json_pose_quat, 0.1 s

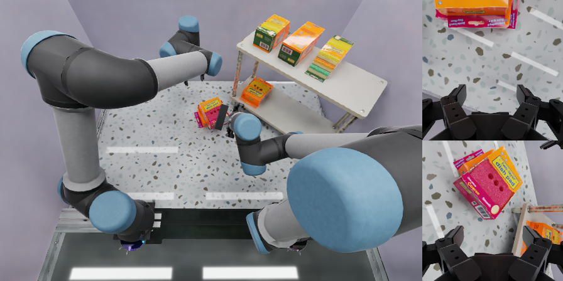R 391 -77 138, 64 6 -77, 75 -28 60, 82. L 633 95 115, 0 0 -100, -41 91 0, 72. Camera -104 15 852, 48 0 -88, 0 -100 0
{"right": {"position": [0.391, -0.077, 0.138], "rotation": [0.179, 0.747, 0.572, 0.289], "gripper": 0.082}, "left": {"position": [0.633, 0.095, 0.115], "rotation": [0.002, -0.208, 0.978, -0.001], "gripper": 0.072}}

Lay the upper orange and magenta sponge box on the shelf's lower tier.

{"right": {"position": [0.397, -0.073, 0.134], "rotation": [0.181, 0.732, 0.583, 0.301]}}
